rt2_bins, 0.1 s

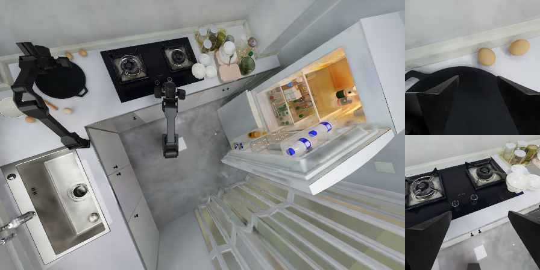R 350 -306 280, 75 -1 -66, 0 -100 1, 86. L 579 429 75, 65 4 -76, 6 -100 1, 59. Camera -12 -295 1115, 6 -26 -96, -3 -97 26

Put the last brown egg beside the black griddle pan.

0 128 128 128 128 128 128 0 109 135 131 128 129 132 56
